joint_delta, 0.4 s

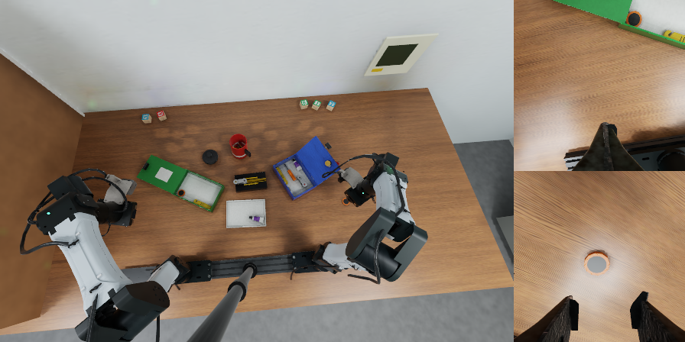R joints -36 93 57 -53 0 -67, 222 -409 80, 2 -3 -100, 51 -86 4, 49. L joints 37 73 71 -79 9 48, 201 362 214, 20 -4 -98, -20 -98 0, 0. Camera 55 -27 896, 34 -2 -94, -8 -100 -1

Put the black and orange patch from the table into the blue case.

R490528453557493490501
